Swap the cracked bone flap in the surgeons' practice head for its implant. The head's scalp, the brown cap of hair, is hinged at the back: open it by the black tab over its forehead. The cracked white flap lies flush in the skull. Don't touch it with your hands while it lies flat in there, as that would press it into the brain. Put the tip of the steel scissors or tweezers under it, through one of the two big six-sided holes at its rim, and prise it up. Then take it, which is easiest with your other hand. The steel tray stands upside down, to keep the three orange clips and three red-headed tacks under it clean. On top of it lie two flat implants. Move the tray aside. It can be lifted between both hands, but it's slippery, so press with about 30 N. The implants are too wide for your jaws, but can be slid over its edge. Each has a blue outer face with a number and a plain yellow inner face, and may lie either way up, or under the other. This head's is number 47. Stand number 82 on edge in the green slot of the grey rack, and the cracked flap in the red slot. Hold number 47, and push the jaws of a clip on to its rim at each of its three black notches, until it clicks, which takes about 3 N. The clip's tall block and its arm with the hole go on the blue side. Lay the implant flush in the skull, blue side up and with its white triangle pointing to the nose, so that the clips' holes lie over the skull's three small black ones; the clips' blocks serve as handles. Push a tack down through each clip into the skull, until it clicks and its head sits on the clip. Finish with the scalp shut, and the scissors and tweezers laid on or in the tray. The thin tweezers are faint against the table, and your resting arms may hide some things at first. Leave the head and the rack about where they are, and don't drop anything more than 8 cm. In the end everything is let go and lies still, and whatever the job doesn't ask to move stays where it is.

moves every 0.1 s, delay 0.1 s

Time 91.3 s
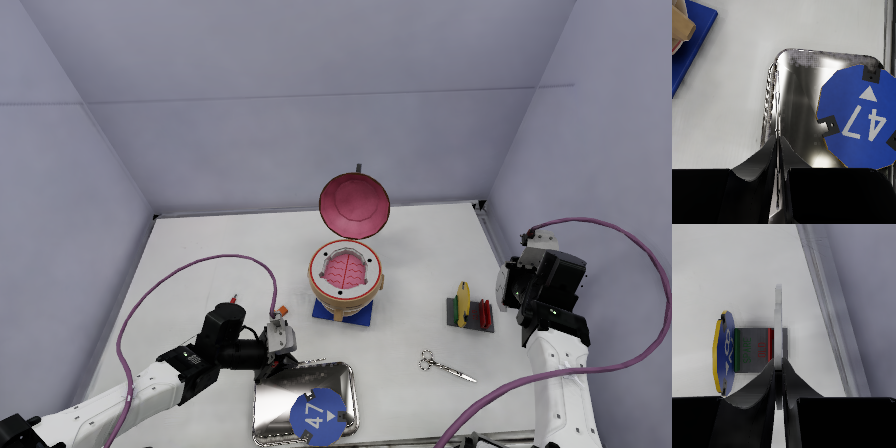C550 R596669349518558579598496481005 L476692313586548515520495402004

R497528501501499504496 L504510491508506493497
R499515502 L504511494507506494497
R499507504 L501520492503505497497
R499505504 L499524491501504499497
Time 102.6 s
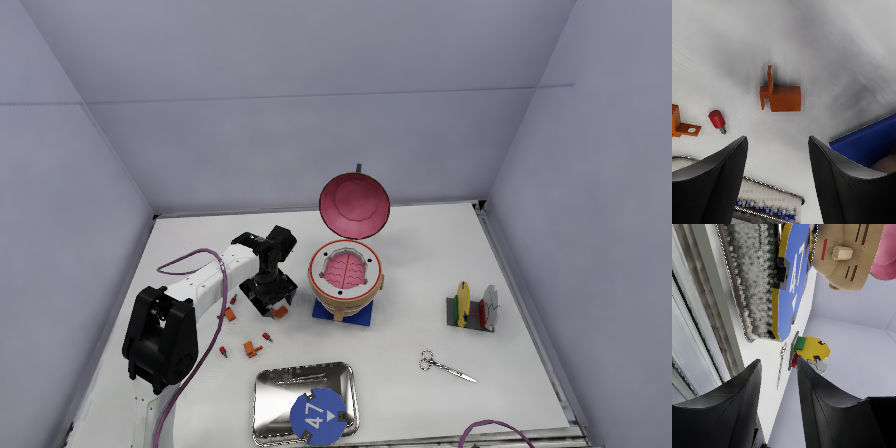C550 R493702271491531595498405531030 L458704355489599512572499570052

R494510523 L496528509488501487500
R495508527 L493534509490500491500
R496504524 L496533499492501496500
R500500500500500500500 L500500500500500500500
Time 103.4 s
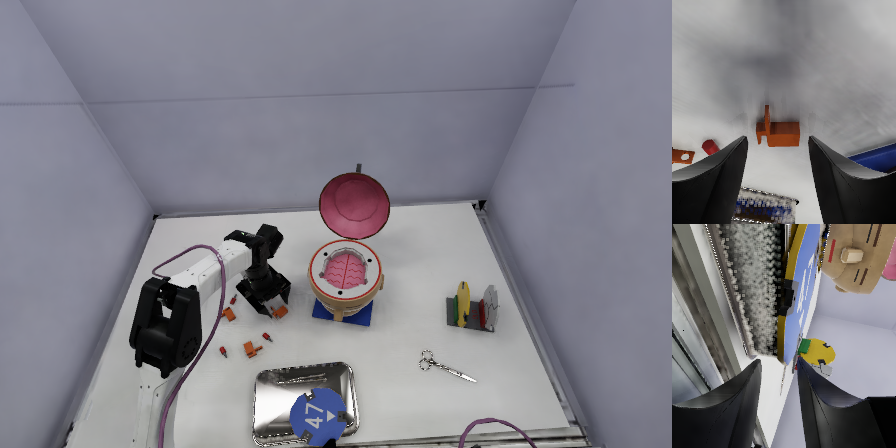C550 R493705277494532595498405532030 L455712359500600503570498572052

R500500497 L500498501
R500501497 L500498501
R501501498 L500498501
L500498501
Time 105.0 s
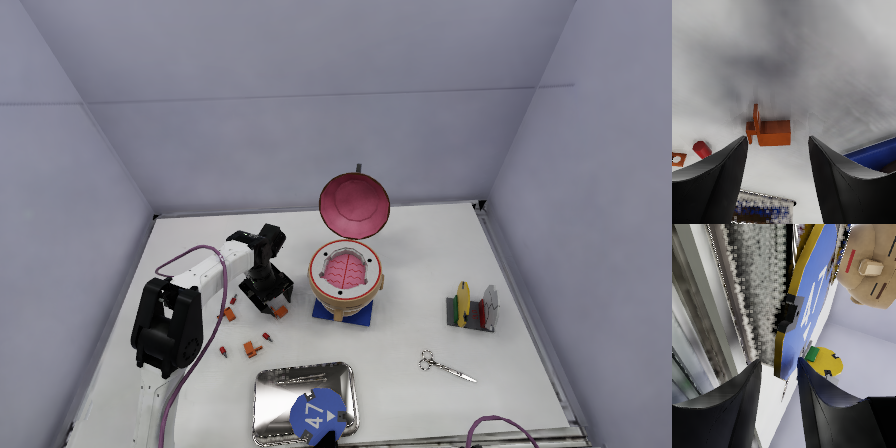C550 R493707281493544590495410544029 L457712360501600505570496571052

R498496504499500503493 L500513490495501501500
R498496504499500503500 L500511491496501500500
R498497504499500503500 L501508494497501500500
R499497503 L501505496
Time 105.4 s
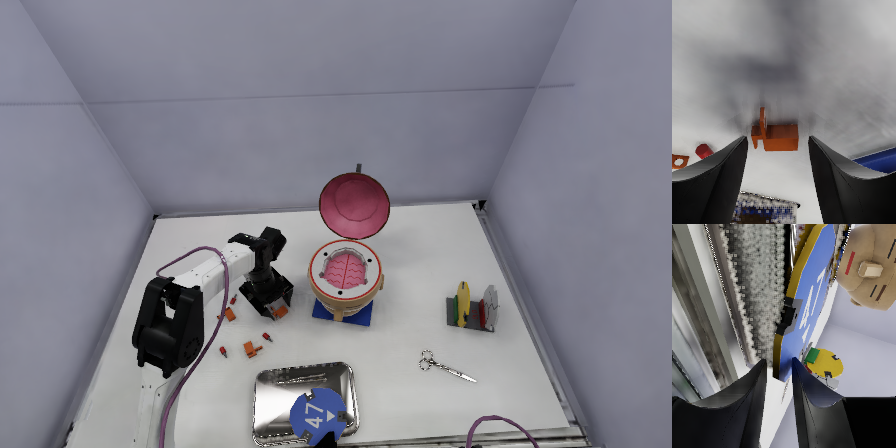C550 R493706281493544590495410544021 L456714358500600503571498571052

R499498502500500501491 L501502499
R500499500500500500491
R501500500500500500494 L500499502
L500498502
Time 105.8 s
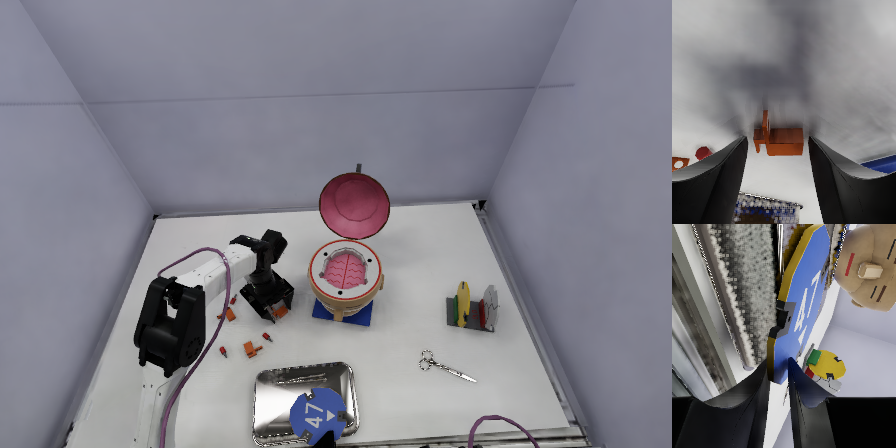C550 R492706282492545589497411545015 L457716357500600500571500571052

L500498502
L500498502
R501495500500500499485 L500498502
R502490500501500499485 L500498502
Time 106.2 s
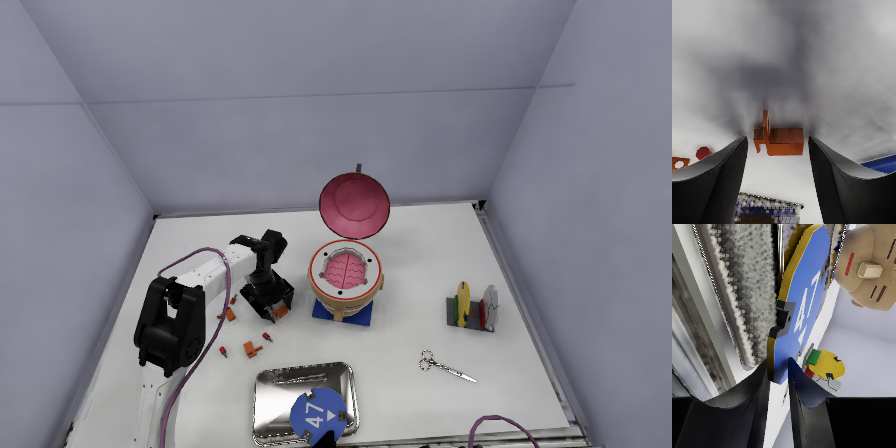C550 R492705282492545589497410544015 L457716356500600500571500570053

R502483499500500498486 L500498502
R502480498499500499488 L500498502
R501478496498501499490 L500498502
R500477495497501500492 L500498502
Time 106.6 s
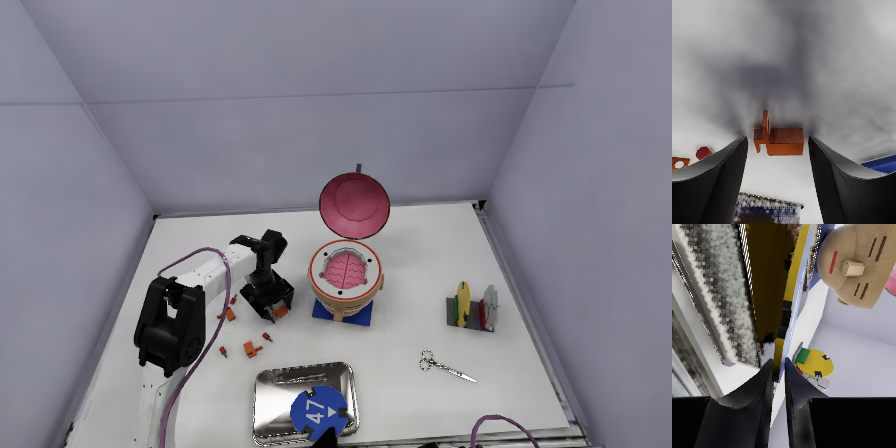C550 R493700283491542590495409542008 L457716356500600500571500570053

R497477495497501501494 L500498502
R496478495497501502495 L500499502
R497485495497501502500 L500499502
R497489496 L500498502
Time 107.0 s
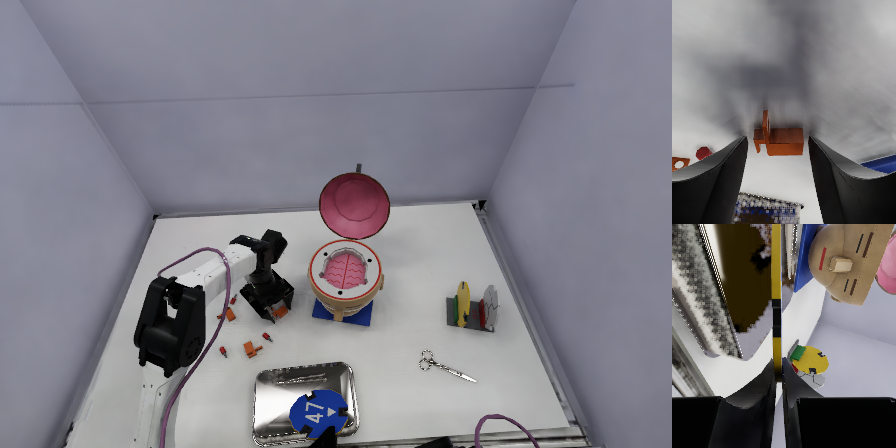C550 R493694282491544590497410544005 L457716356500600500571500570053

R498492497 L500499502
R498493498 L500498502
R497494498 L500499501
R497494498
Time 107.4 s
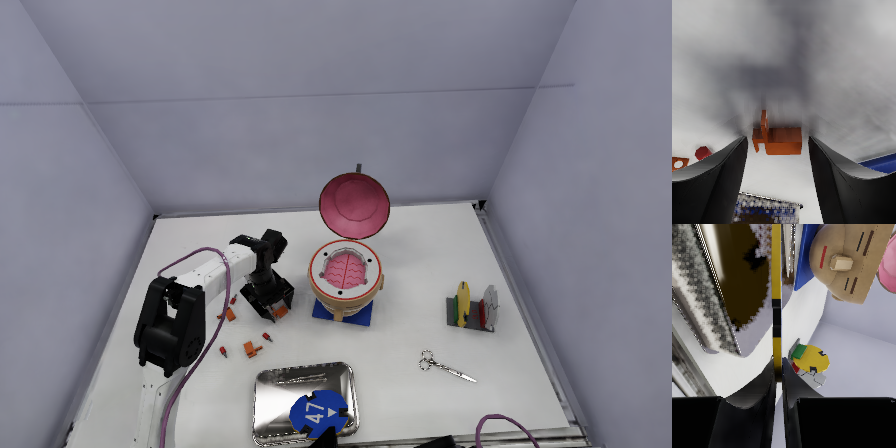C550 R493693282492545589497411545005 L457715357500600501571499570053

R497494498
R498496498
R499497498
hold
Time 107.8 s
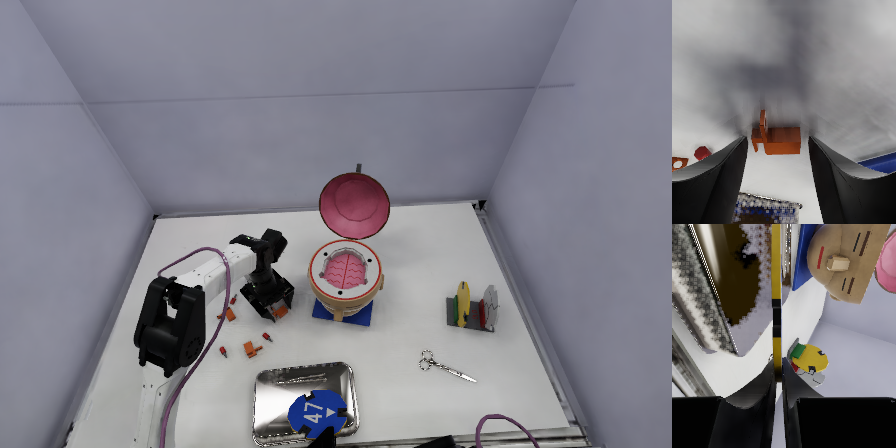C550 R492692282492545589497411545005 L457715357500600501571499570053

hold
hold
hold
hold
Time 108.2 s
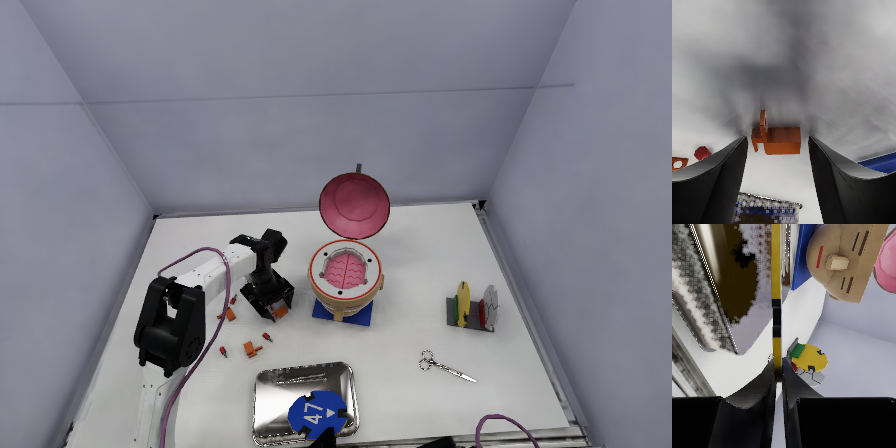C550 R493692282492545589497410544005 L457715357500600501571499570053

hold
R497490509498505508496 L500500500500500500481
R496480518496510515496 L500500500500500500481
R494470536493519531496 L500500499500500500460
R493465550491526544496 L500500499500500500463
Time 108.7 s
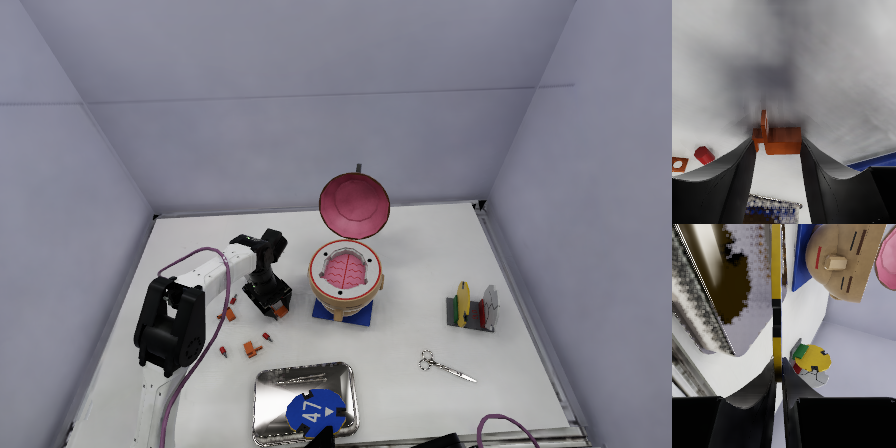C550 R492690282491545589501411545005 L457715357500600501571499570037

R497478556492527547496 L498486495498500501464
R498494553495526545496 L496472490496500502464
R502511539498519531496 L491454485497500501490
R506522528498514518496 L487437480
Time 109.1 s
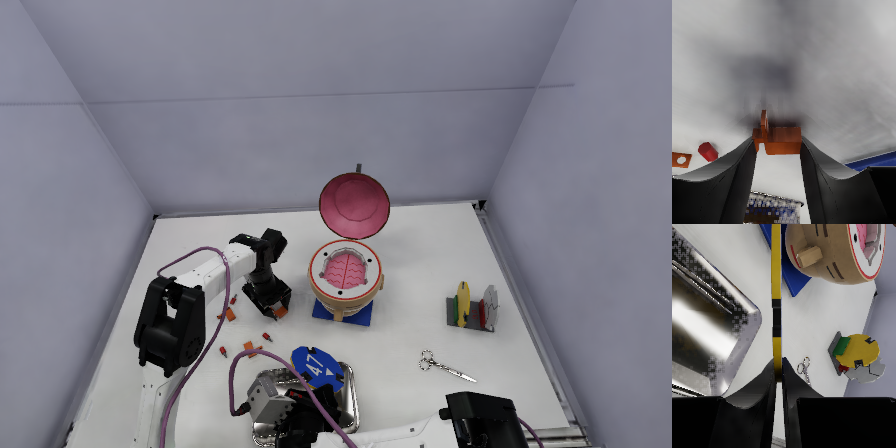C550 R492677300495550587554428544005 L456714356500600499571501570036

R502522515499507509496 L479424464
R499516508499504506496 L474416451
R497510504499502505496 L477418436500503493490
R498508503499501504496 L482426426498505487490
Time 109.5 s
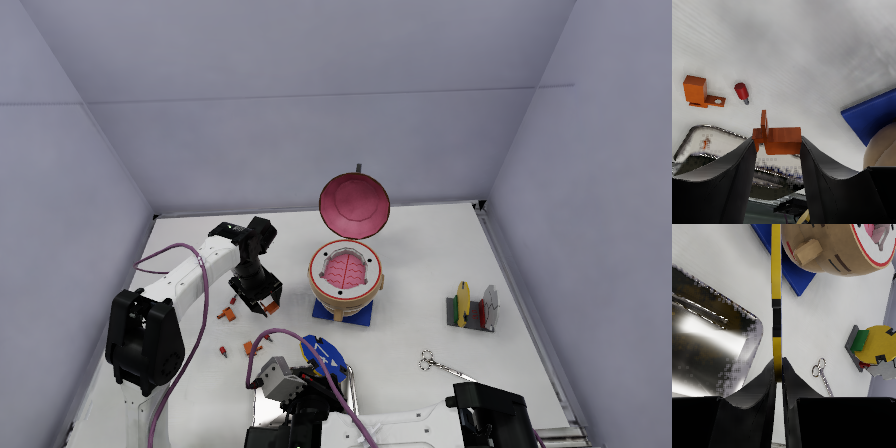C550 R494681305498550586563434540005 L453693348501600503572497570036

R499508503499501503496 L504434428501512471490
R500508503 L525437434505518456490
R500507503 L545444456513524447490
R500505502 L558449479520527443490
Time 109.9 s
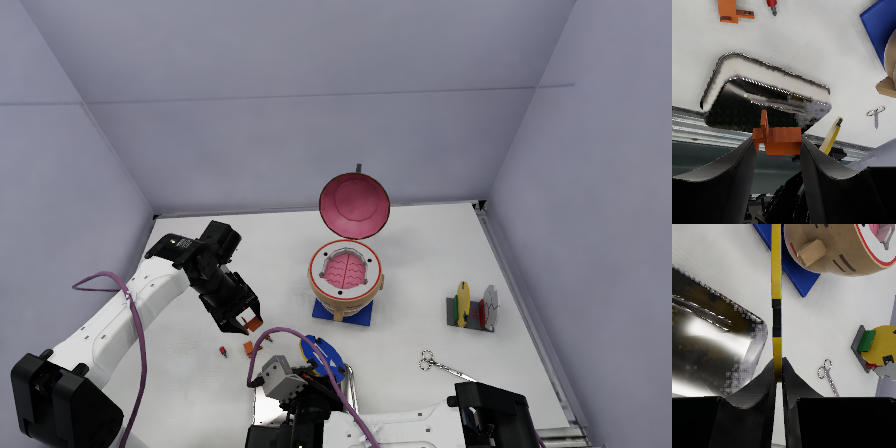C550 R494682305497551586565436540005 L452671327526596507574476563036

R499503501 L565481514519522454490
L568512538515516466490
L565540551509510480490
L563557552505506488490
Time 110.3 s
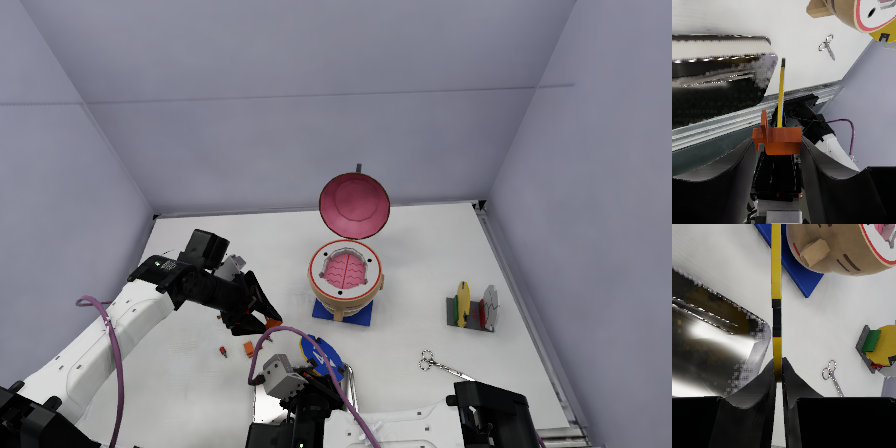C550 R493683305496551586567437540005 L467667329561578513567440544036

R502501500 L554552537502503492490
L545542523501501493490
L533520503501501494490
L525508488501501495490
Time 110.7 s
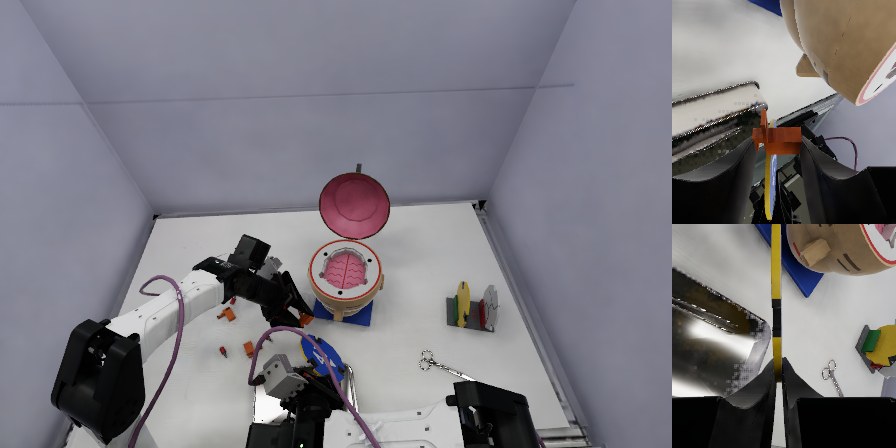C550 R493683305496551586566437540005 L481685339564576510567438541036

L516502487500501496490
L510498492500500497490
L506492500502499497490
L505491503503499496490
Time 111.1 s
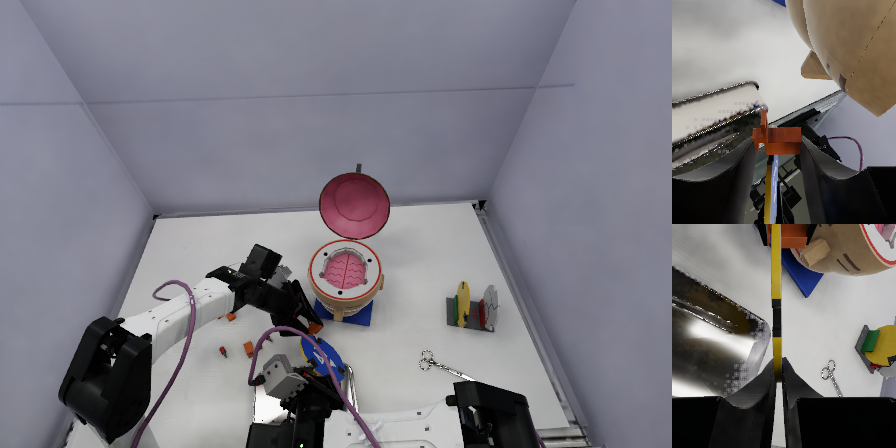C550 R493683305497551586566437540005 L485689335565576507567438541036

L504491502503499497490
L504491502502499497490
L503492501502500497490
L503495500
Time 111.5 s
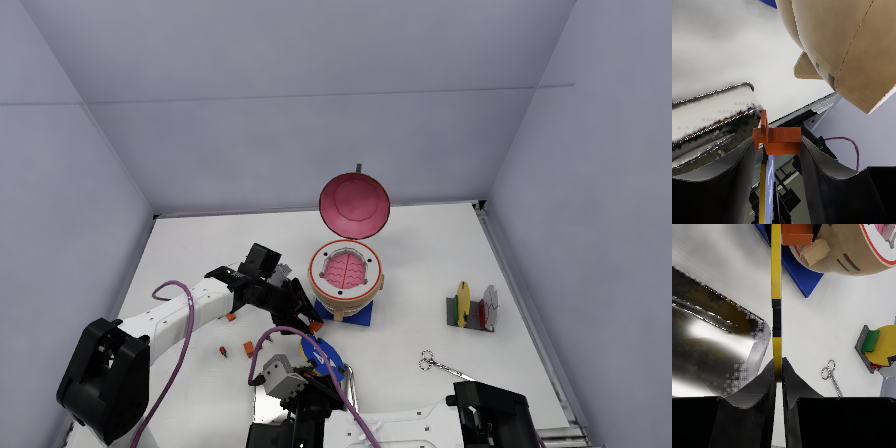C550 R493683305497551586566437540005 L485687336566575509566437541036

L502499499
L501501498
L501501497
L501500497
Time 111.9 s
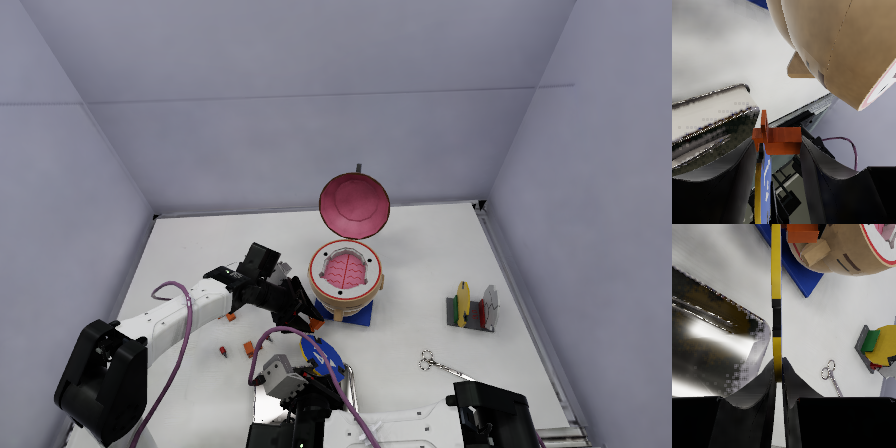C550 R493683305497551586566437540005 L485687336567574511565435540036

L501500498
hold
hold
hold
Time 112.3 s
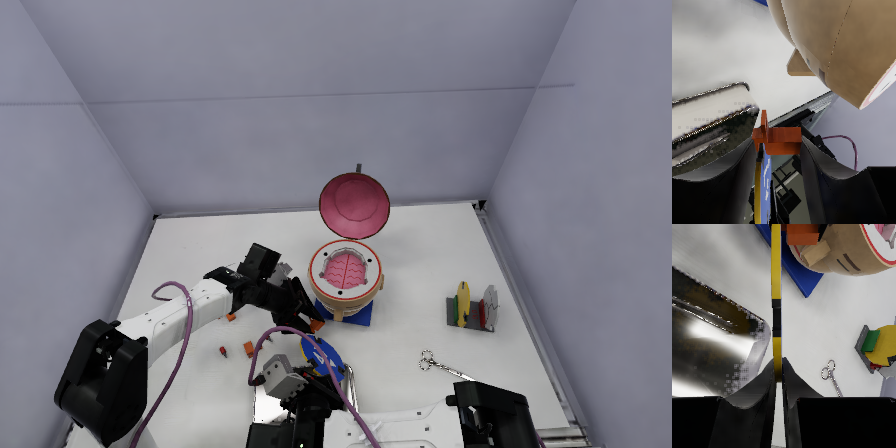C550 R493683305497551586566437540005 L486686336567573510565435540036

hold
L501501497
L502501494499501500490
L502501492
L502499494
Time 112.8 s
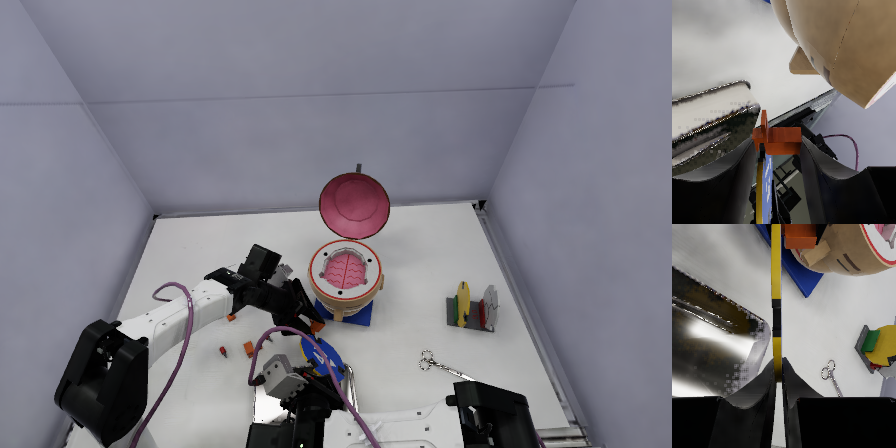C550 R493683305497551586566437540005 L486687335567574509565436540036

L501498497
L501497500
L501497501
L500497501
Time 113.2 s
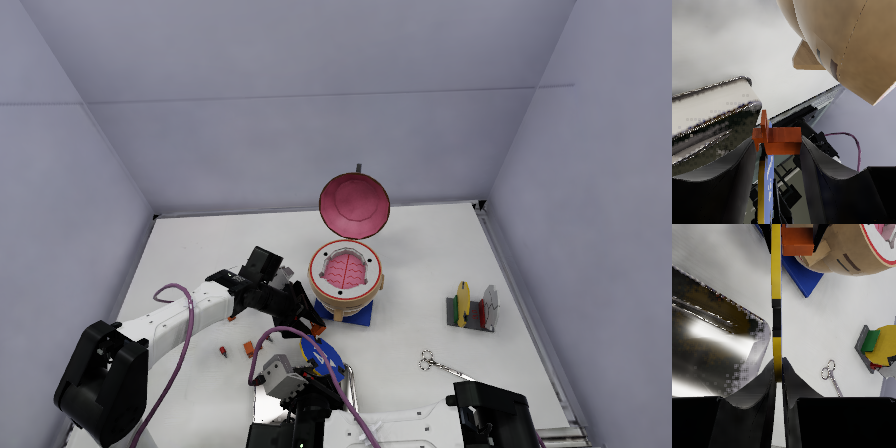C550 R493683305497551586566437540005 L486687333567574508566436540036

L500498501
L500498501
hold
hold
hold
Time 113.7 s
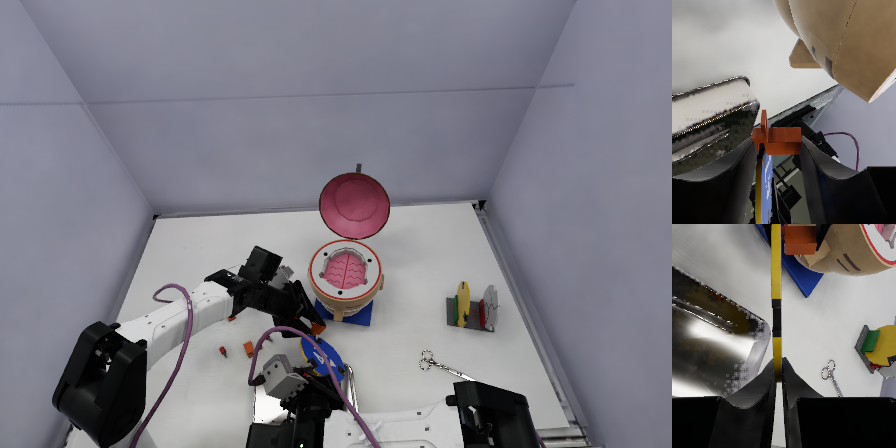C550 R493683305497551586566437540005 L487687334568573508565435540036

L501499497498500500490
L502498493497499499490
L501498491
L499500489
L499500490
L500500487
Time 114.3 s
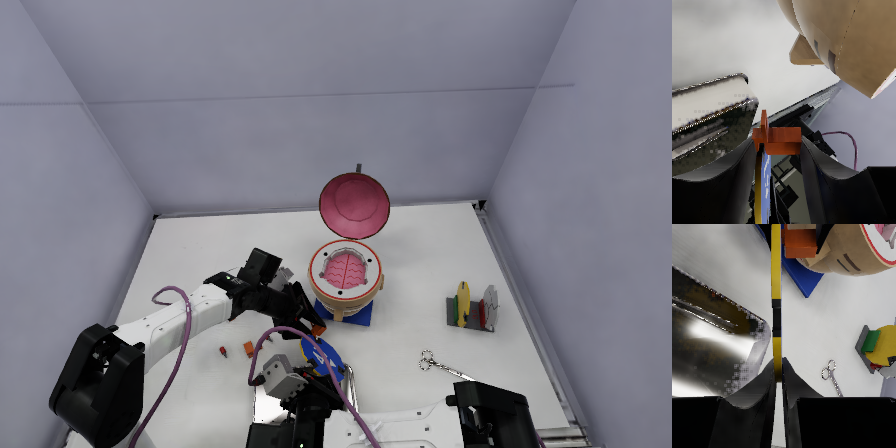C550 R493683305496551586566437540005 L487687332568573509564435541036

L503498487
L504497488
R500499503501501500496 L506497483497502500490
R498499505502502501496 L507496476494504499490
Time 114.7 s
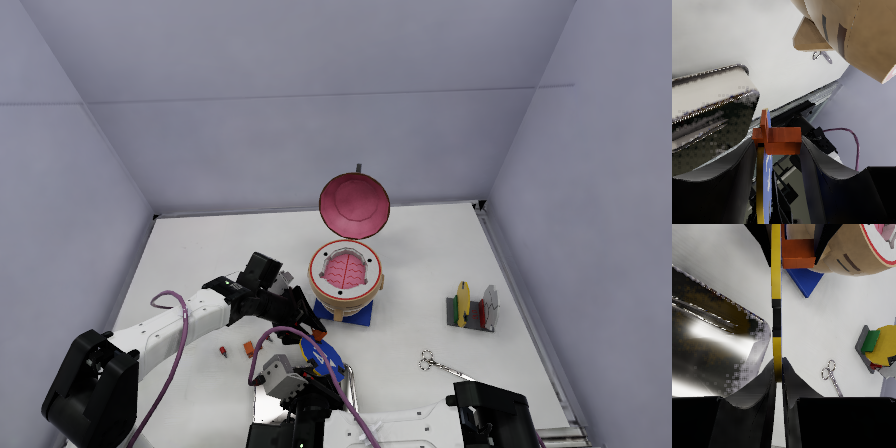C550 R493683305496551586566437540005 L487686330568573508564435541036

R497498506503502502496 L507495472492506499490
R497497507503502503496 L507494467490507498490
R497497507503502503496 L506494468489507497490
R497497507503502503496 L506494468489507497490
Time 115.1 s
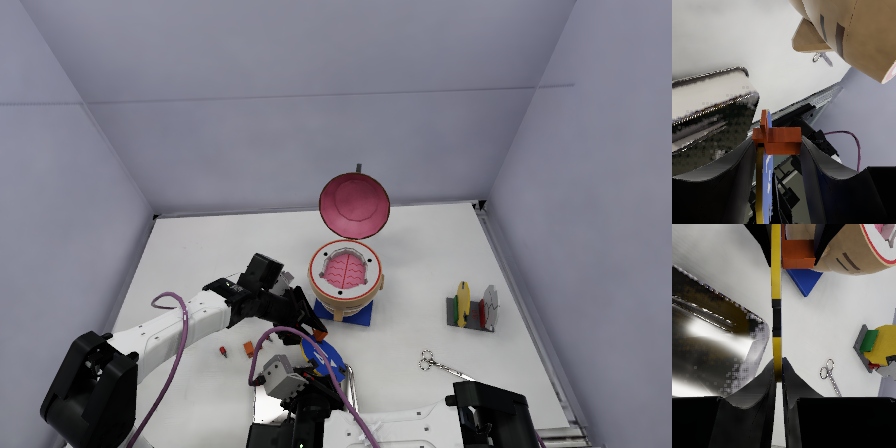C550 R494683305497551586566436540005 L488686329567573510564435541036

R497497507503502503496 L506494468489507497490
R496497507503502503496 L506494468489507497490
R498498505502502502496 L505495474491505498490
R499499503501501501496 L504496483494504499490
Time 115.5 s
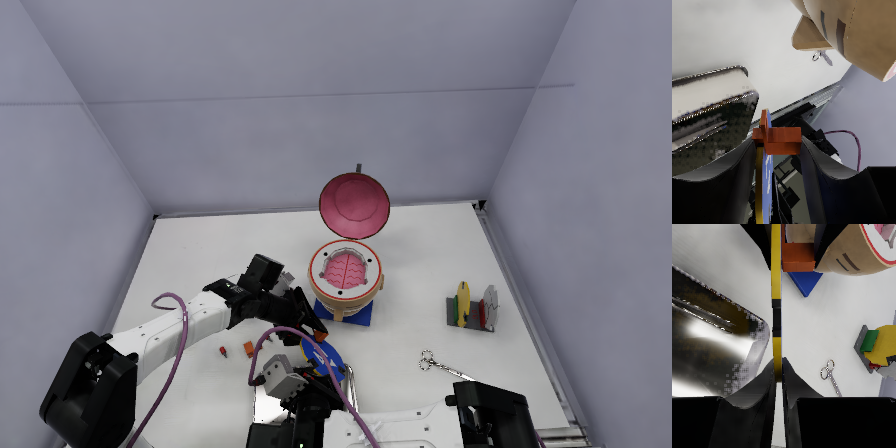C550 R494683306497551586566436540005 L488686328568573509564435540037

R500500501 L499497496497501499490
R500500499500500499496 L498498501498500500490
L498498500
L498498500
L498498500
L498498499
L498498499
L498498500
L499497500
L499497500
L500497500
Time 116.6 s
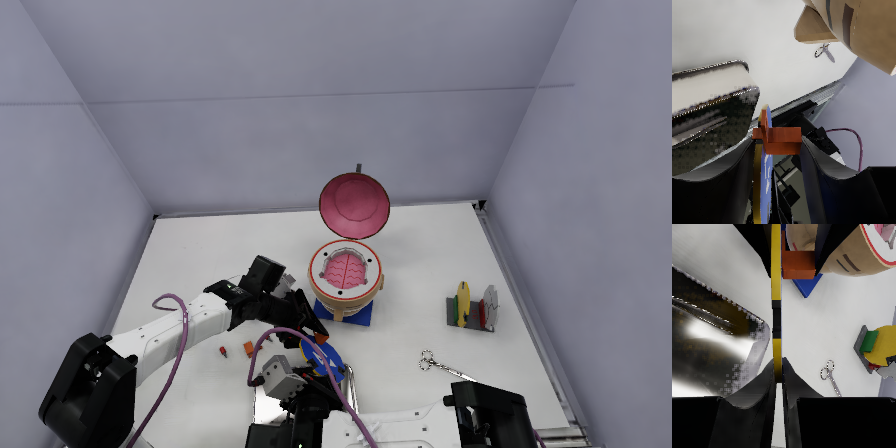C550 R493683305497551586566436540005 L488686327567573508565436541037

L500497500
L501498500
L501498500
L502499500
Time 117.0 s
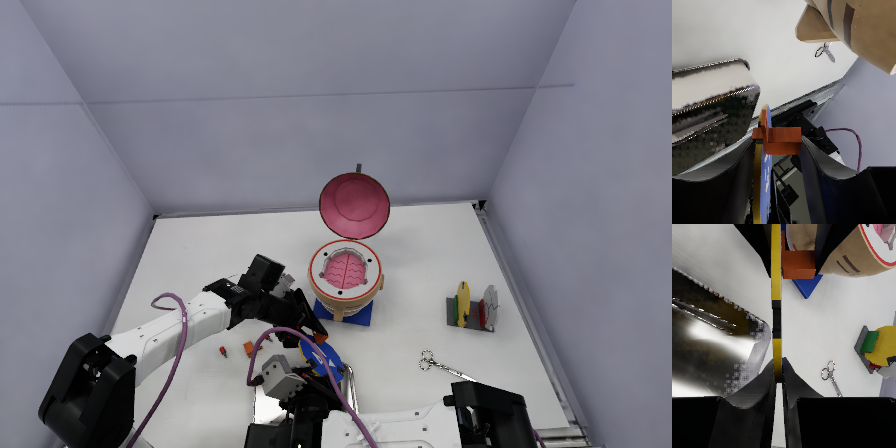C550 R493683305497550586566436540005 L488686327567574508565437542037

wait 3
L501499500500500498514
L501499500500500498513
L490491496498501499513
L475487500501500504500
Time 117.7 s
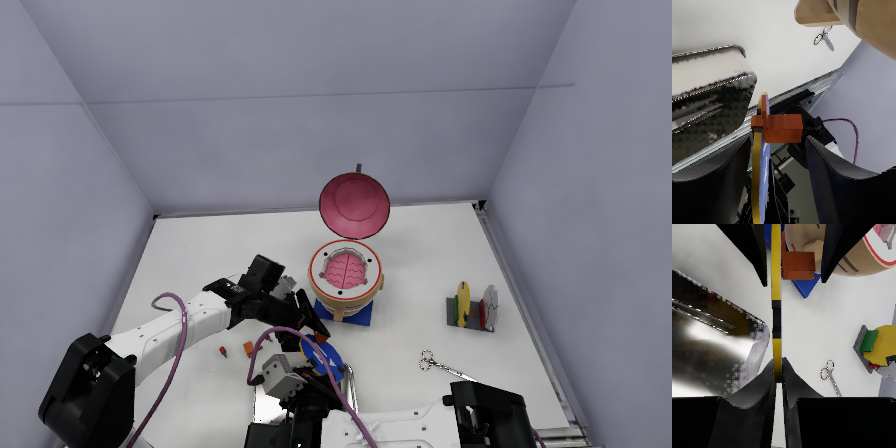C550 R493683306498550586566436539005 L489684324570571502564436543048

R499499498 L464480506506499506500
R499499498 L458473512510499506500
R499499498 L452485529529508505500
R499499498 L447502542545517505500
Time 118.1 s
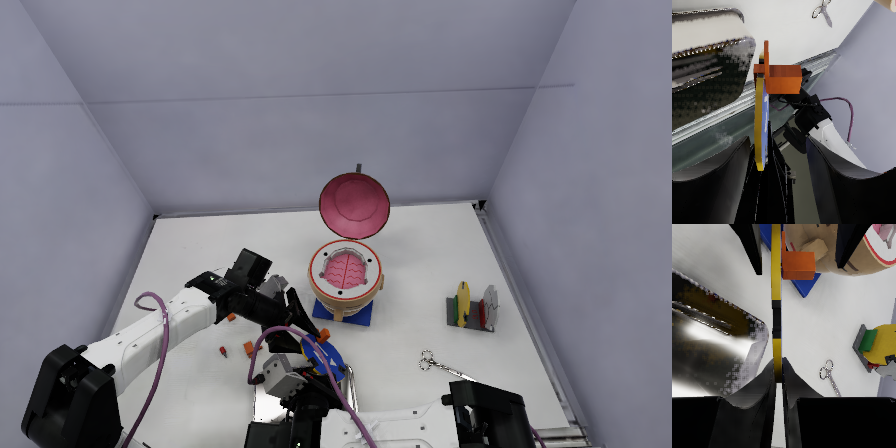C550 R494683306498550586566436539005 L483675322572569498563436543049

R491498509499499497496 L438528554557526509500
R482497521499499493496 L431545561564531513500
R471498536499501491496 L425554564567534518500
R465500548499503490496 L421561564568535522500
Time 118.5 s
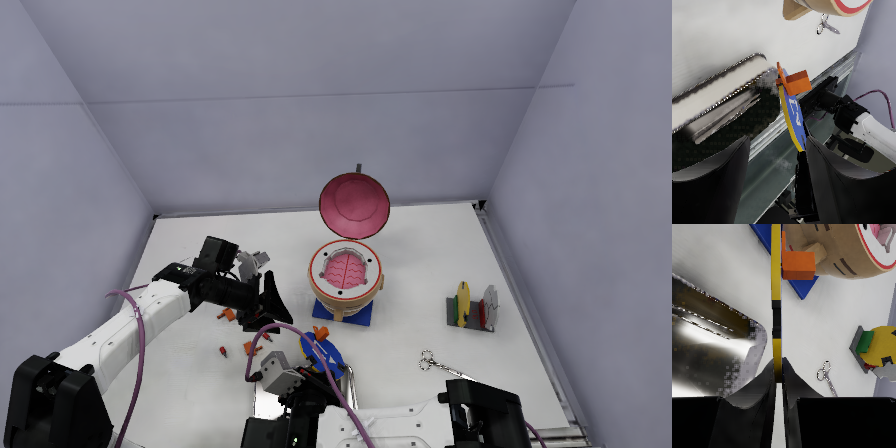C550 R492683309500550586564433539005 L467675332574567512567426500049

R470501543499503493496 L417563563566535527500
R477501534500502496496 L414560562566536530500
R486499517 L416554556560532532500
R489497508 L418548549554528532500
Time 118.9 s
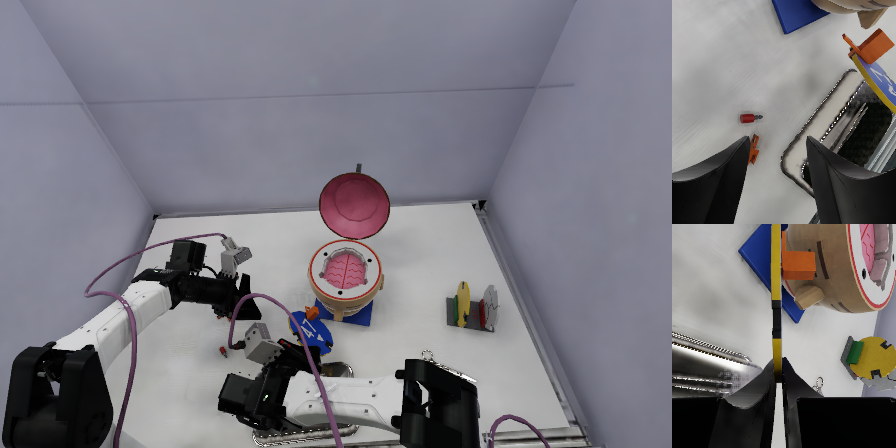C550 R485684321510550586561429535005 L446688345570566528568452445049

R491496504 L432540536540519528500
R491497503 L445534526528512523500
R491497503 L462527518517506518500
R491497503 L473523513511502515500
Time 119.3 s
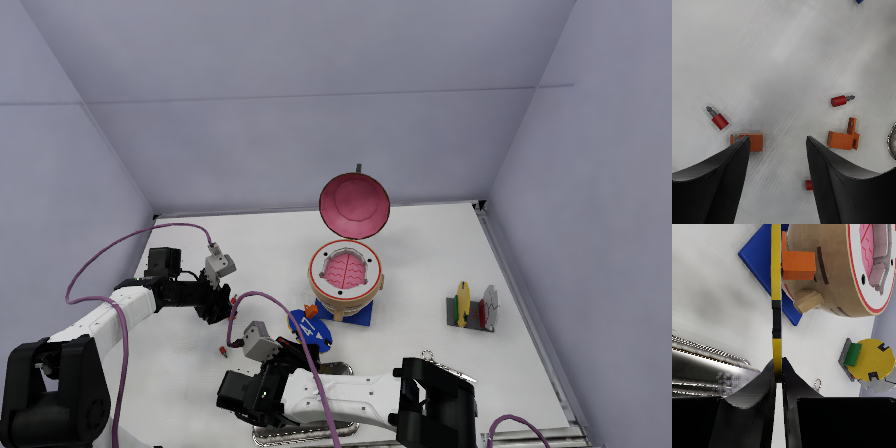C550 R484684322510550586560428535005 L430695353565566538560486421049

R492497502 L478521509506500512500
R495499501 L480520507504498511500
R498500501 L480520506503497511500
L480520506503496510500
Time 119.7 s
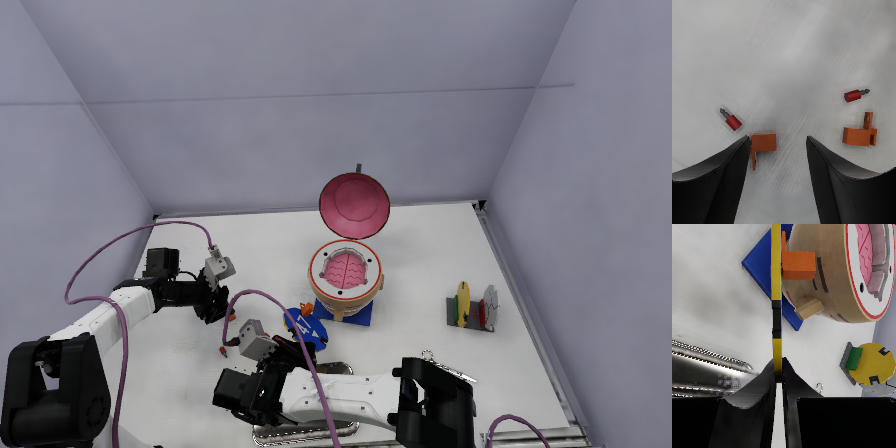C550 R482683322508550586561429535005 L429696354565565539557492418049

L481518506502496510500
L482514506501495509500
L486508506501496508500
L490504505501497506500
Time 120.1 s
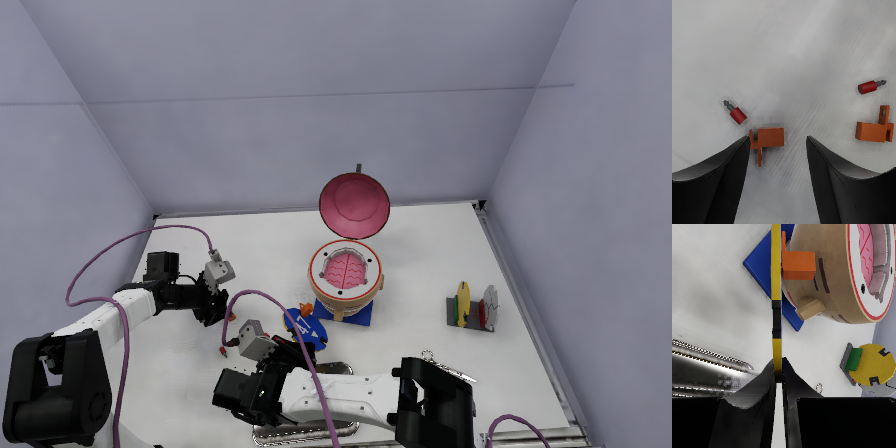C550 R482683322508550586560429536005 L426700355561568541558496419049

L493502502500498504500
L496501500
hold
hold
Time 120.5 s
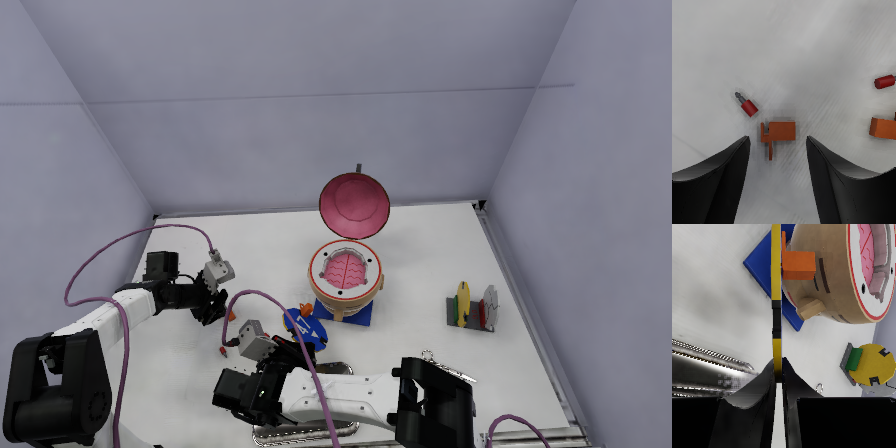C550 R482683322508550586560429536005 L424701356557570543560500420049

L501499499
L502499499
L502499499
L501499499
L501499499
L502499499
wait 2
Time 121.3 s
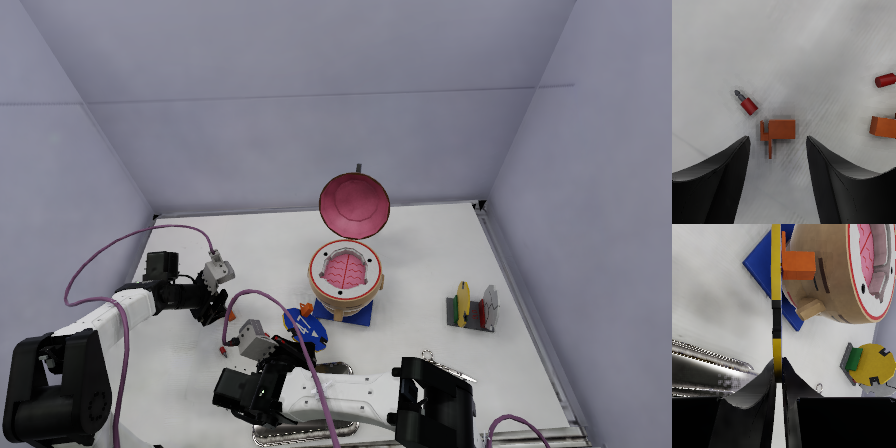C550 R482683322508550586560429536005 L424701355557570542560499420049

hold
L501509505502500500500
L500520510504500500500
L500526509503500500500
L501529505
L501525501501500500500
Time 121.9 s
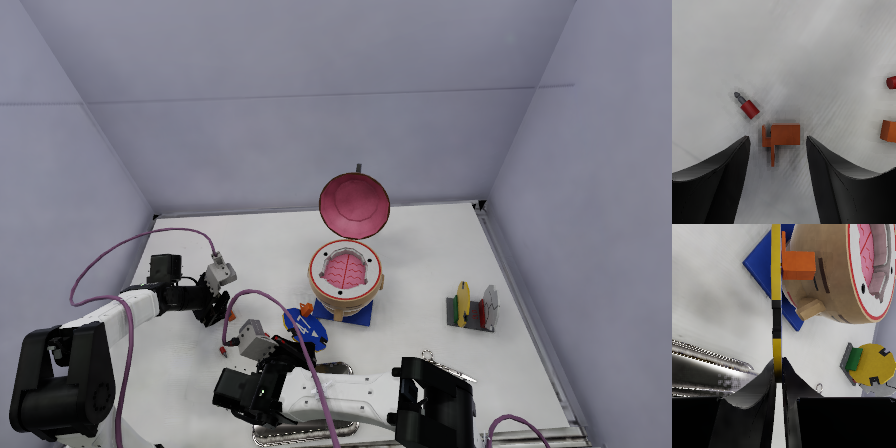C550 R482683322508550586560429536005 L424706356557571542560499420049

L501522501
L501515501
L501510501
L500504502
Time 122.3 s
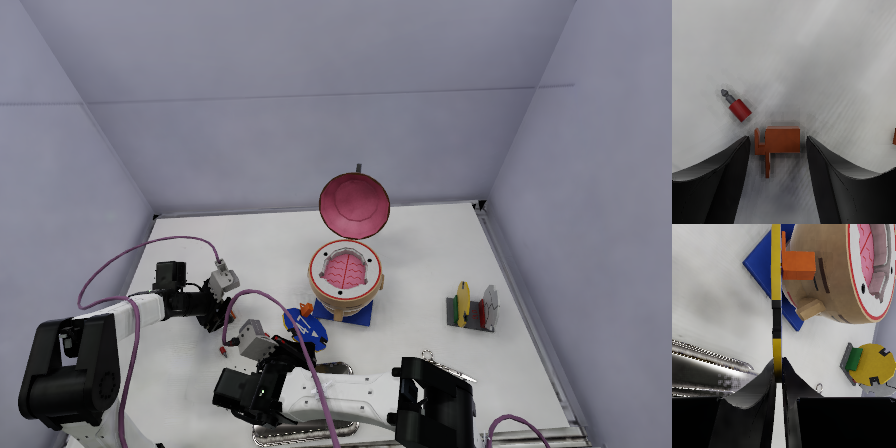C550 R482683322508550586560429536005 L424712356557571541560498420049

L500501503
L501502501
L501502500
L501502500
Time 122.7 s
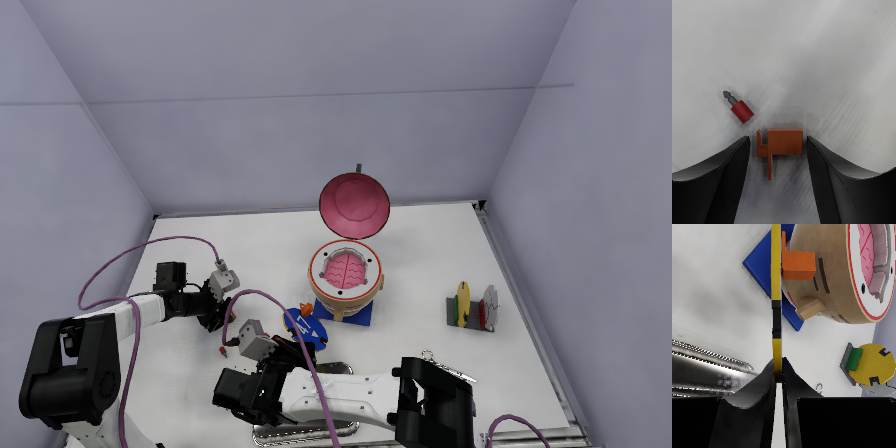C550 R482683322508550586560429536005 L424713356557570542560500420049

hold
hold
hold
hold
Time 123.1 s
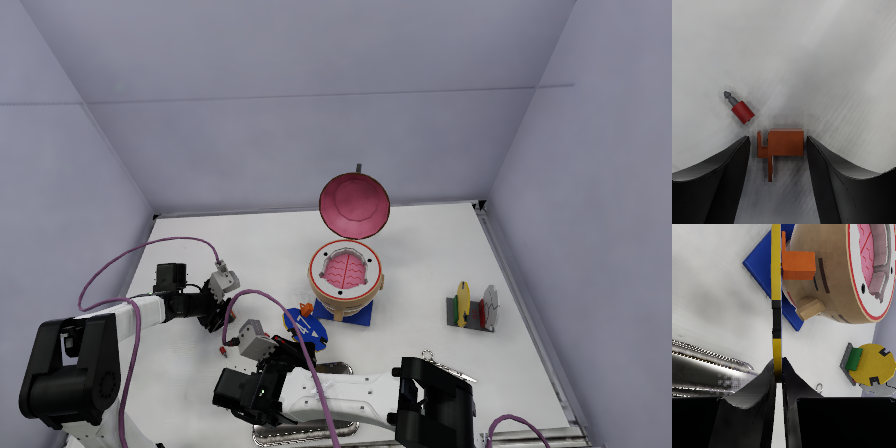C550 R482683322508550586560429536005 L424713357557570543560501420049

hold
hold
L500501499499500500484
L500501499499500500484
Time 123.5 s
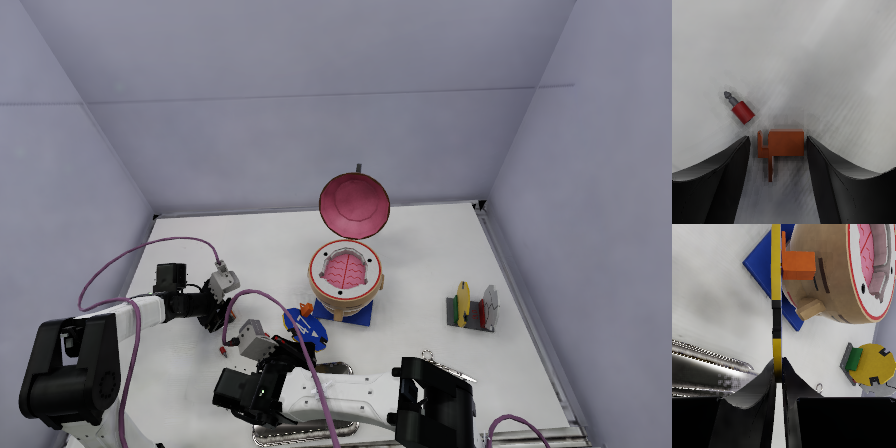C550 R482683322508550586560429536005 L424713357557570543560501420047

L500501499499500500488
hold
hold
hold
L500501499499500500463
